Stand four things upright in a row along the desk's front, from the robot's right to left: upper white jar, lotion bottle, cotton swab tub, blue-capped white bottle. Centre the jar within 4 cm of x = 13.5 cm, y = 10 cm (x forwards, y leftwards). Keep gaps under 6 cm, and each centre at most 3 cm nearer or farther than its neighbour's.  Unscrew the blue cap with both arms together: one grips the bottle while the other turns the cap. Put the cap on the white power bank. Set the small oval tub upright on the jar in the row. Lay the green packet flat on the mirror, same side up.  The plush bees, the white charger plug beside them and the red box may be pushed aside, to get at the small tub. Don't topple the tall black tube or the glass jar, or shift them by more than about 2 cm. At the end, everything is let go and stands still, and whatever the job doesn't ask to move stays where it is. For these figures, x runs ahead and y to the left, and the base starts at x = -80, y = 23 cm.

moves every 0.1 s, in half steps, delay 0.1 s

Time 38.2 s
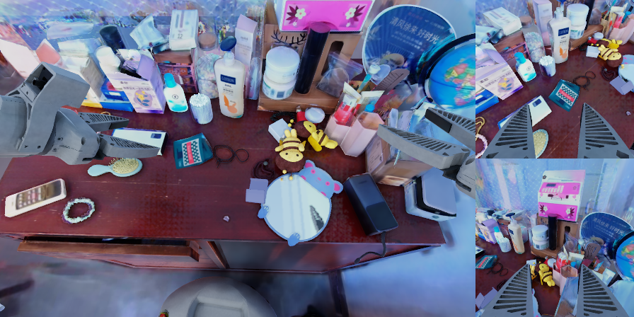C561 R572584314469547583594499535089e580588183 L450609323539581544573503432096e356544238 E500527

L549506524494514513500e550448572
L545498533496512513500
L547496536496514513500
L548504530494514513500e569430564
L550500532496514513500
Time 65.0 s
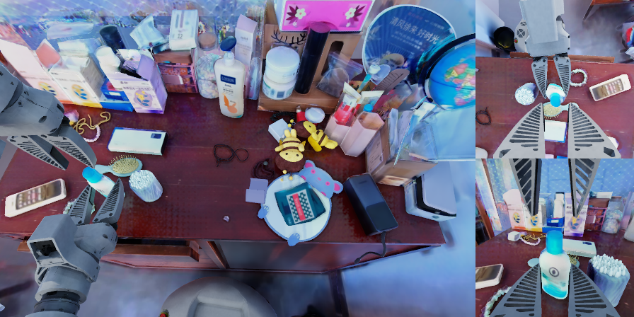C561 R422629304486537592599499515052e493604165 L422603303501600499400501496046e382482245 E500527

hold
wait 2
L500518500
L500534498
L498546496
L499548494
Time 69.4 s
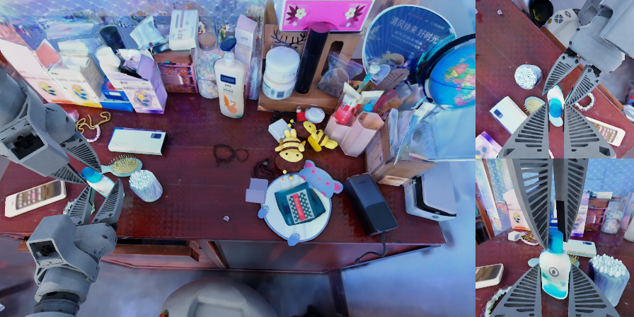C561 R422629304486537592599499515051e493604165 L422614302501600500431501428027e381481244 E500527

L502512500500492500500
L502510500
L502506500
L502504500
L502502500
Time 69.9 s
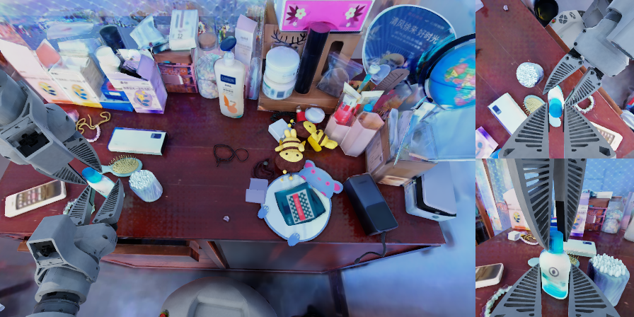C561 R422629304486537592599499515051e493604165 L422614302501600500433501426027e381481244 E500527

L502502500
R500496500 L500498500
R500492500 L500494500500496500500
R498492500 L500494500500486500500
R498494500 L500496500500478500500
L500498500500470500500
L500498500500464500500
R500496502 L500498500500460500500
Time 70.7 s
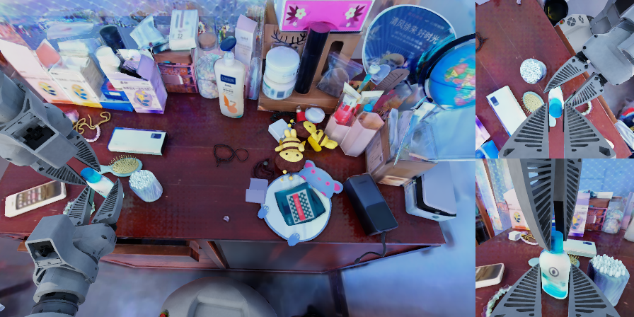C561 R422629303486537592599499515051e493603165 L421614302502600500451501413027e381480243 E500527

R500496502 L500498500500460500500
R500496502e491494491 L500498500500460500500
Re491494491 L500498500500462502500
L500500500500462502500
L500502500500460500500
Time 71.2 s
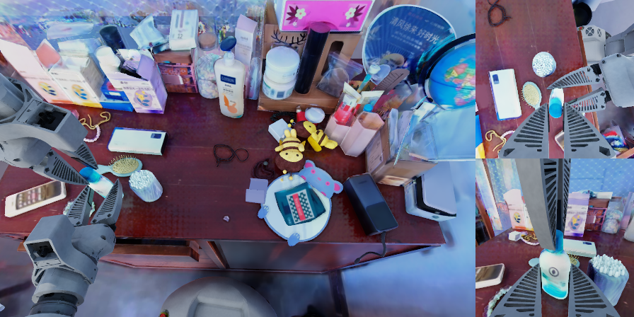C561 R422629303486537592599499515051e492603164 L422613302502600500481501402027e382479243 E500527

L500502500500460500500
L500502498500460500500
L500504498498460500500
L500504498498460500500
L500504498498460500500e494520515
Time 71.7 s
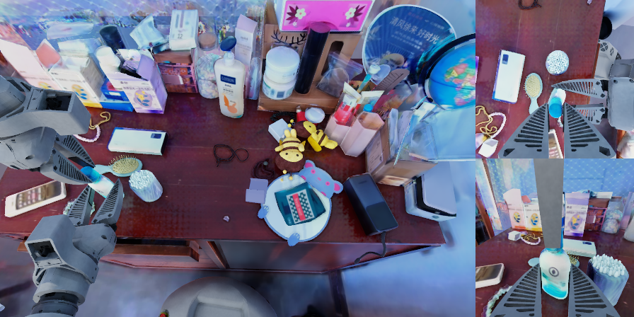C561 R422629303487537592599499515051e492603164 L422613302502600501517501401027e383480244 E500527

L499504496498460500500e494520513
L498508496498460500500
L499506496498460500500
L499504496498460500500
L499504496498460500500e523488505
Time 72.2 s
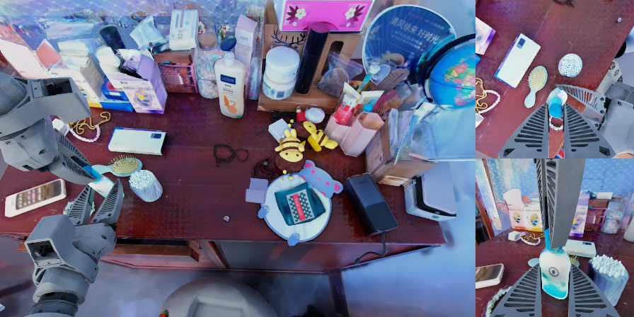C561 R422629303486537592599499515051e492603164 L422612302501600502554501416027e383483247 E500527

L499500496498470498500e532476498
R500500500 L500500500500500500500
R500500500 L500500500500500500500
L501514496
L502512498
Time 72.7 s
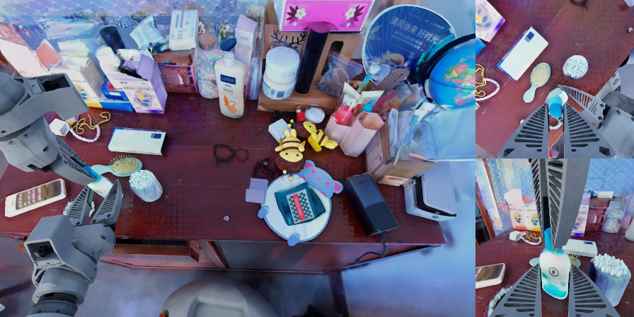C561 R422629303486537592599500515051e492603164 L421613301500600502561501421027e386481247 E500527

L502508498
L501506496
L499504496
L499502496
L501500496
L499510496
L500512498
L501508496
L501506496
L501500496
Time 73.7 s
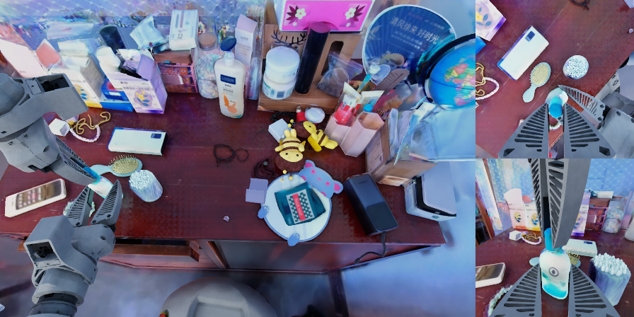C561 R422629303486537592599499515051e492603164 L421613301501600501562501421027e386481247 E500527

L501496496e525476493
L501494496e531472490
R502502502 L502490498
R502504502 L504490498
R502508500 L501490496
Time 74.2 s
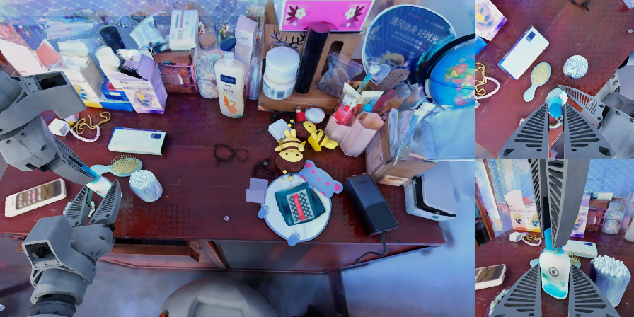C561 R421628303486536592599500515051e492603164 L421612301501600501562501421027e390477245 E500527

R502510500 L501490496e521480491
R502510500 L501490496e525478491
R502510500 L503488496
R504510499 L503492496
R502510500 L503494496
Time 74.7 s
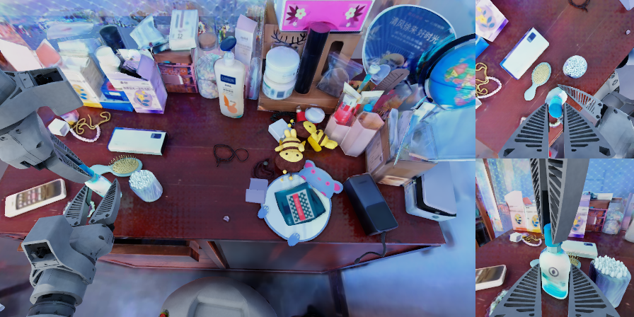C561 R421628303486536592599500515051e492603164 L421610301501600501562501421027e393475244 E500527

R502508500 L501494496e518488496
R502506500 L501494496e519486493
L504492498
L504492498
L502494498
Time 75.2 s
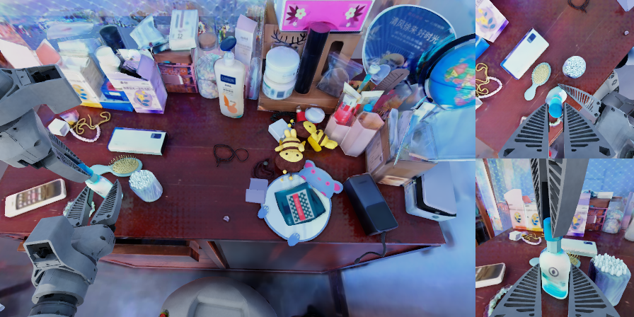C561 R422629303486537592599499515051e492603164 L421608301501600501562501421027e395473243 E500527

L501494496
L499492496
L499492496
L500492498
R498502500 L500492500e512492496
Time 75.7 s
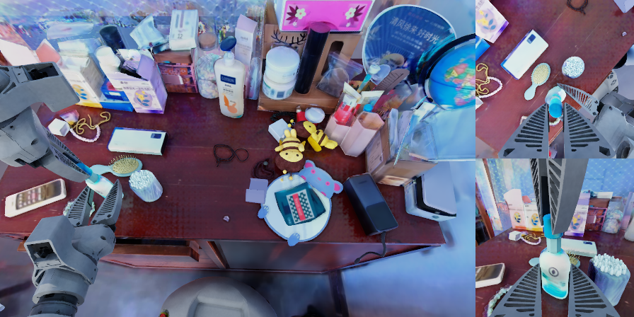C561 R422629303486537592599499515051e492603164 L422607301501600501562500421027e395472242 E500527

L500494500e512492496
L504496501
L504498501
L504498501
L504498501
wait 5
L501488506
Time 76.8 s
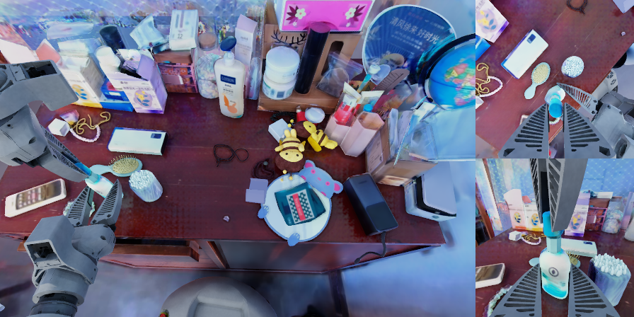C561 R422629303486537592599499515051e492603164 L421606300501600501562500421027e397471242 E500527

L501474510
L506480544
L516494575
R500500500498498500518 L520524592500502500500
R500502500498498500518 L521542598502504500500
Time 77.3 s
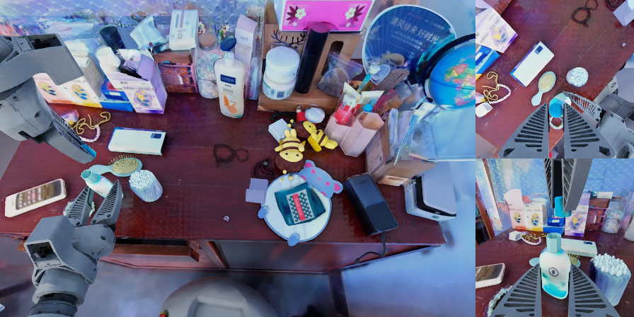C561 R422629303486537592599499515051e492603164 L424603311502600501562500421027e402474246 E500527

R502502502500500500517 L523566600503506496500
R502502500 L524578596503508494500
R502478498 L521588584503510494500
R501454496 L522592574503510496500
R499414492 L514584543502506498500
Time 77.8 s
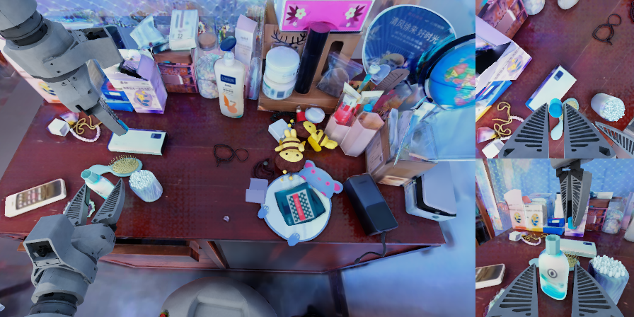C561 R422627303486537592599499515067e491602164 L430618335507600505557501418027e412490260 E500527

R501386490 L508574515e497556527
R536390510502506500500 L502550504e490536515
R570408529504512499500 L490536497
R606450553506516499500 L492522501
R621480565508518501500 L494518503
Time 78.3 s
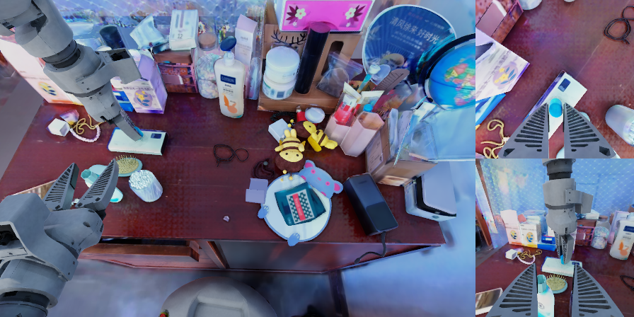C561 R434604307492536593600499509067e488601166 L432630339508600505555500416027e414501265 E500527

R626498566508520499500e518514516 L496512502
R624496567508520499500e514510518 L498506502
R621498565508520499500 L499502504
R623496565508520499500 L498502502
R622496567508518499500 L498504502
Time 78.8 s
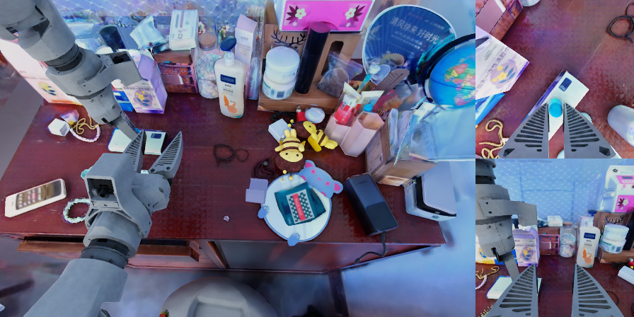C561 R466604324509530595600499491067e492603173 L432631339508600505555500417027e414502266 E500527

R618498569508518499500 L498504502
R595504576506514499518
R571508582504508499518e525506567
R539506566504504499523e526506559
R522502548504502498515
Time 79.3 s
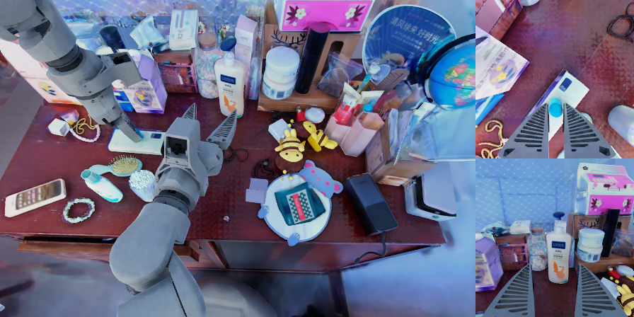C561 R487606341519527594598499480087e496605183 L432632339508600505555500416027e414502266 E500527

R507502525500500500508
R501500510
hold
hold
hold
R502508518 L500500500500500500519
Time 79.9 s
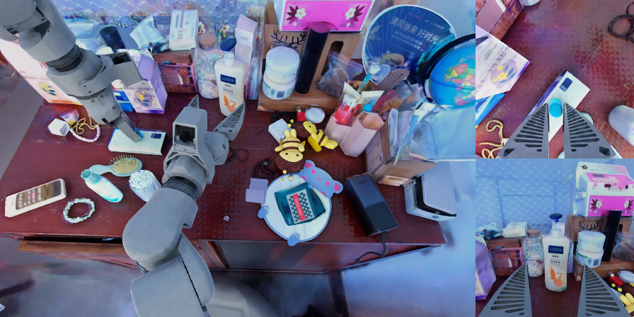C561 R489606345520526594598499479097e498605189 L432632339508600506555500417027e414502266 E500527

R506512533 L500500500500500500519
R509512555 L502500500500500500513
R511514569
R513512571e524492563
R511510567e528490561
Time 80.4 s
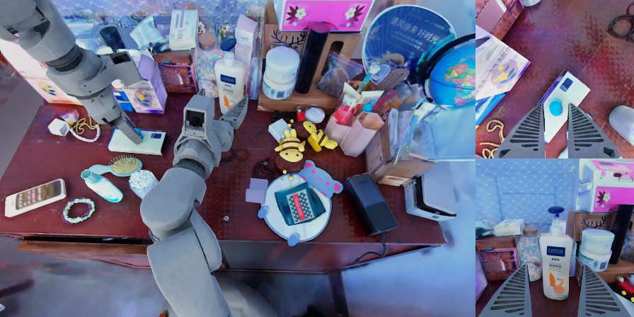C561 R491612358519527594598500480097e499603198 L432632339508600506555501417045e414501266 E500527

R518506562 L500480498
R517508556 L498462496
R510506543 L485428490
R506502533 L472406485
R502500518502500500460e519498522 L459404479
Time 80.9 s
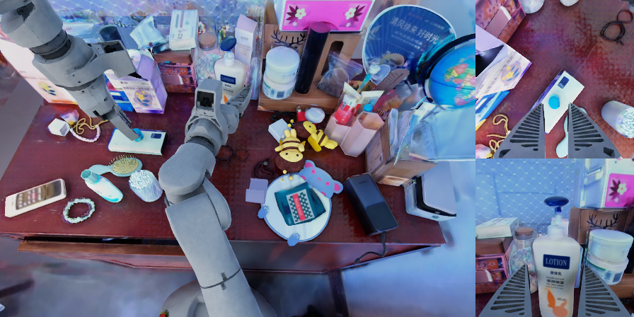C561 R495614370520526594598499480097e502601208 L430620337508600505555500416045e411495263 E500527

R501498508502500500460e522502513 L450414470e438440460
R502496504502500498460 L456440473e445458467
R502498502500500498460 L471462480
R498482496500500498460 L482484488
R497466492500500500460 L491494495
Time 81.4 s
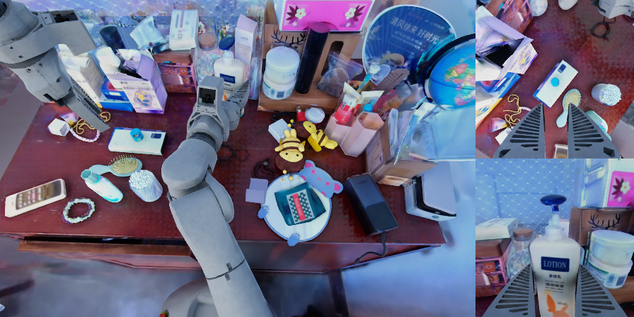C561 R495614371520527594598498480081e504600210 L422607333508599506555501416045e402485256 E500527

R494462489 L496500497
R494468487 L496500497
R497486490 L496500497
R497496494 L496500497
L496500499
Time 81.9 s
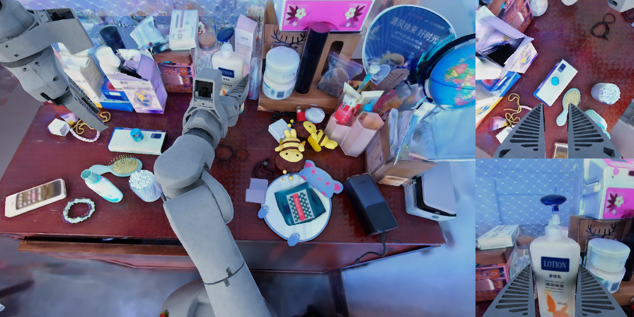C561 R494608369520526594598499480081e504600210 L422607332508600506555501416045e402485256 E500527

hold
hold
hold
R490498483502496500490
R480500466502492500490
R468504438500484500490
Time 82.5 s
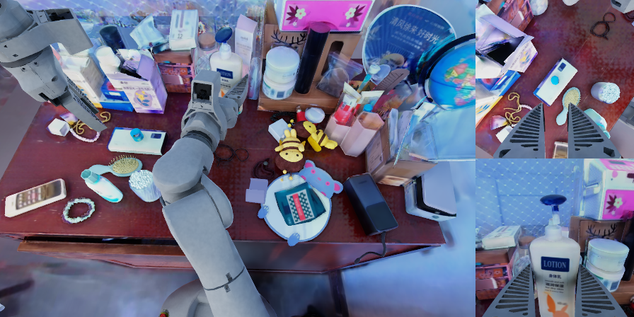C561 R492607366518525595598499482081e506603205 L421607332508600506555501417045e402485256 E500527

R459506417498478500490
R452508397498474498490
R449508388500472498490
R447510384500472498490
R449510384498472498490
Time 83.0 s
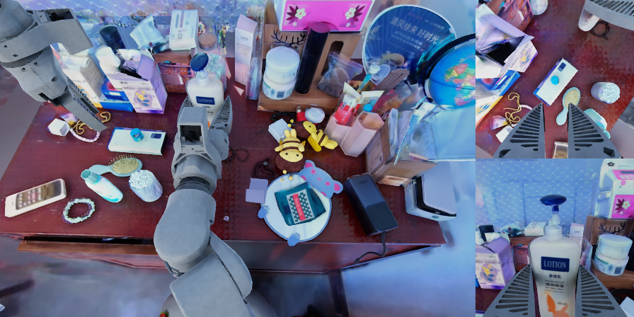C561 R480606341496525597600499504081e516610188 L421607332508600506555500417045e402485256 E500527

R447510384498472500490
R446508382498472500490
R449512390498472498490
R452512397500474498490
R469524431500484500490e537494441
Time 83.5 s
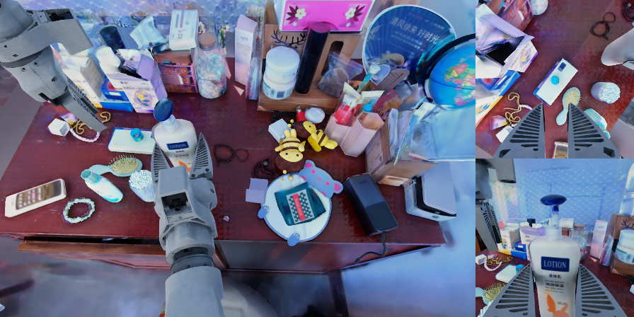C561 R468607316475526593597499526081e528613171 L421607332508600506555500417045e402485256 E500527

R483534462500492500490e521494457
R496532486
R499528496
R502512502500500500517
R502504500500500500517
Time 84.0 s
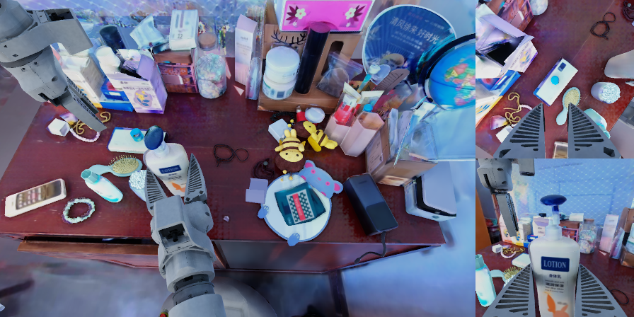C561 R464613309470526592595499532081e534611163 L421607332508600506555501417045e402485256 E500527

R502500502500500500516
hold
hold
hold
hold
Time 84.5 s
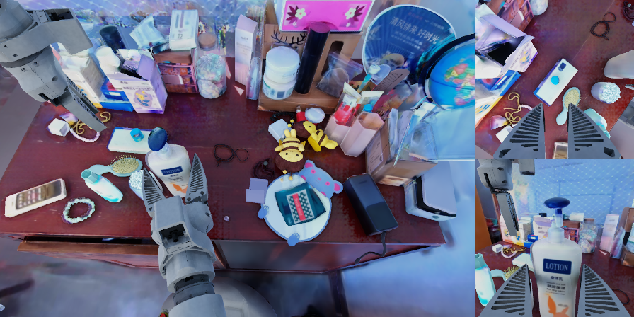C561 R464614309470526592595499532096e534611161 L421607332508600506555501417045e402485256 E500527

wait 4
R507494479
R515490458
R533484429
R551478411
R573484438500498498500
R587494475500494498500
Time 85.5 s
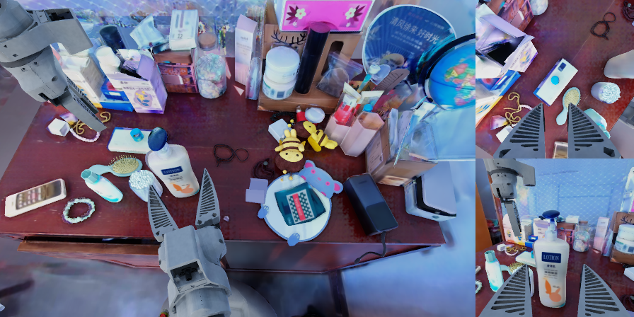C561 R473608297470525592595499531096e541607151 L421607332508600506555501417045e402485256 E500527

R598496508498498500500
R602494525496502501500
R584484556494512499500
R562482577490520499500e444548596
R552464602492526499500e411556639
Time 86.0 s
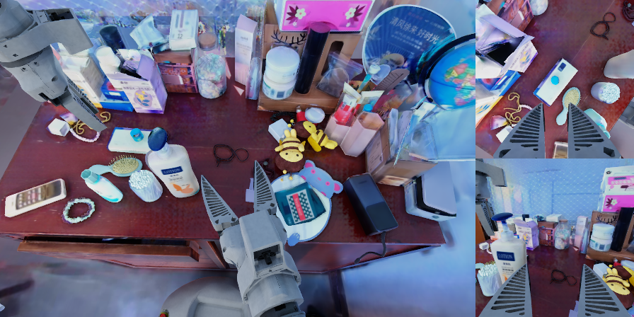C561 R497607303474529592596499527096e548605153 L421607332508600506555501416045e402485256 E500527

R547456615494528501500
R538454620494532501500
R538458622492536501500
R529462615492536503500
R526468608492536503500
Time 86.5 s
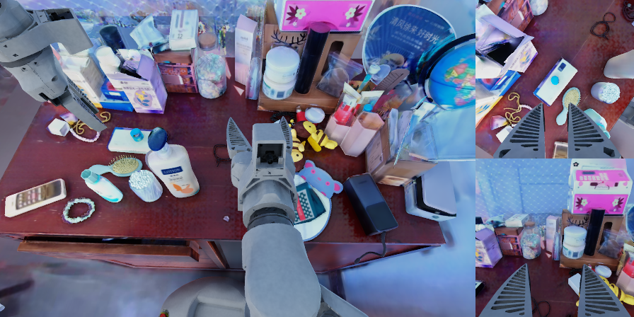C561 R510601330502538592600499498096e523610189 L422607332508600506555501416045e402485256 E500527

R519478596490536503500
R516480593490538503500
R509482582492534503500
R503484572495530505500
R508488559494526503500e439428554
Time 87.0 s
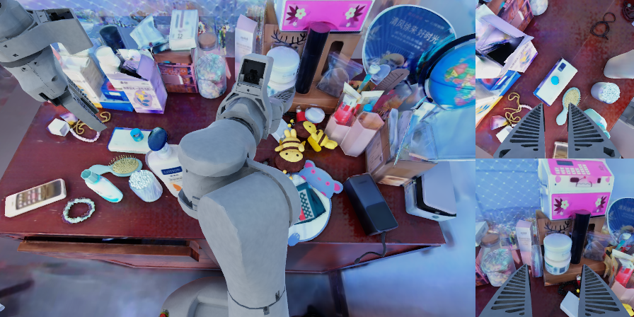C561 R517599352531547583594498466096e500596213 L422607332508600506555501416045e402485256 E500527

R509488551496524502500e446428547
R495490537499514504500
R497490525498510502500
R504492512
R499492506
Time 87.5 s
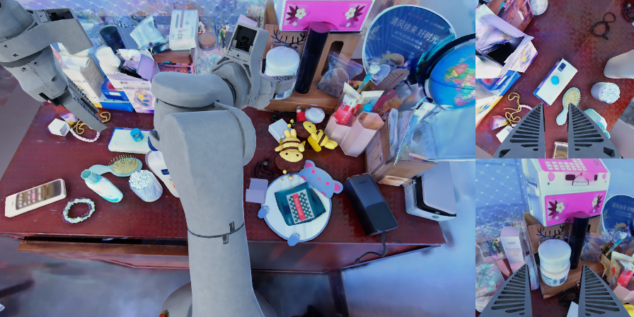C561 R519598361542550575588498452096e491584223 L422607332508600506555501416045e402485256 E500527

R498496502
hold
hold
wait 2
R506510513
R514518526
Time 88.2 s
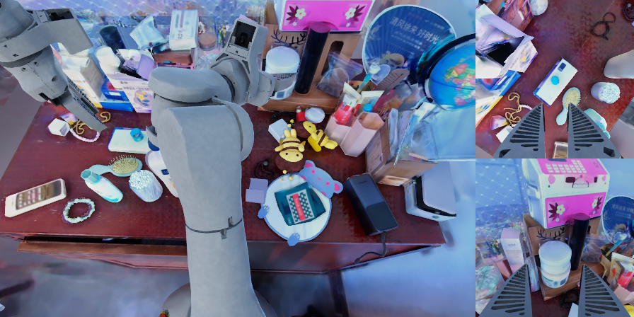C561 R519598362543550575587499451096e491583224 L422607332508600506555501416045e402485256 E500527

R524528541
R529532551
R529530549
R528526545
R523518535
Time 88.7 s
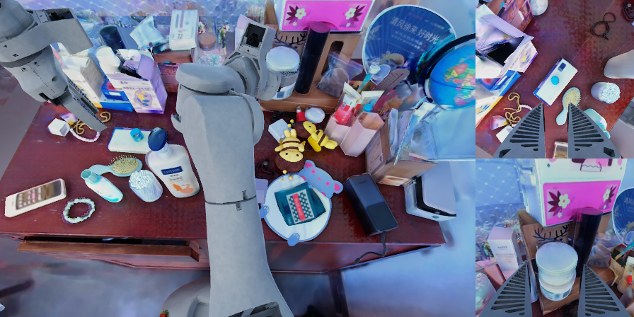C561 R525606373543550575587499451096e496581229 L422607332508600506555501416045e402485256 E500527

R517514526
R510506515502498500474
R505502505500498500474
R502500500500500500487
R500502500500500500487
